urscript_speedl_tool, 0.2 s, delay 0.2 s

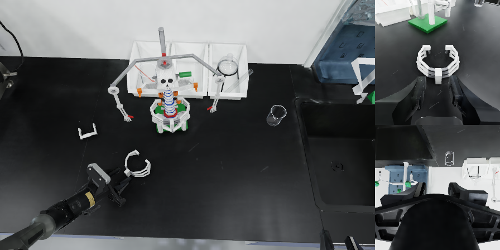R 320 571 28, 18 50 85, -98 4 19, 33. L -220 804 236, 56 51 65, 75 1 -66, 34. Camera 839, 0 88 47, 100 0 0

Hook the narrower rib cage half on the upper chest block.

speedl(in_tool([0.000, 0.000, 0.000, 0.00, 0.00, 0.00]), a=5) # right
rq_move(167) # right
speedl(in_tool([-0.004, -0.001, 0.016, 0.00, 0.00, 0.00]), a=5) # left
rq_move(166) # left
